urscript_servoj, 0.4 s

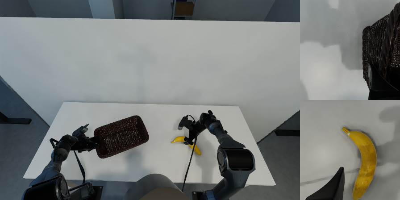R joints 2 97 -62 14 54 -65, 323 -241 91, 9 18 -98, 87 -49 -2, 100. L joints 20 72 -33 -38 50 16, 238 289 101, 34 -35 -87, 38 -80 47, 15. Camera -103 -15 902, 65 2 -76, 4 -100 1
servoj([0.0384, 1.6914, -1.0902, 0.2505, 0.9387, -1.1424]) # right
rq_move(0) # right
servoj([0.3558, 1.2636, -0.5807, -0.6598, 0.8777, 0.2873]) # left
rq_move(215) # left

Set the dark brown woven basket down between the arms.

servoj([0.3555, 1.2513, -0.6017, -0.6608, 0.8989, 0.2533]) # left
rq_move(255) # left
